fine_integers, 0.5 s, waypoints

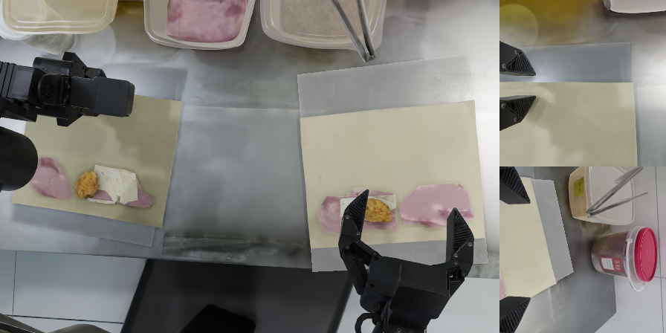R 272 -225 149, 82 12 -57, 14 -99 0, 103. L 263 277 22, 15 3 -99, -97 -19 -15, 25. Camera 228 -123 878, 1 14 -99, 35 -93 -13
27244,-22505,14921,-27176,-1985,-14302,10300,26311,27722,2235,-23330,19183,-1421,2500

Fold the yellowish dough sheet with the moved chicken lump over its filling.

27244,-22505,14921,-27176,-1985,-14302,10300,26247,27687,2776,-23323,19182,-1447,852
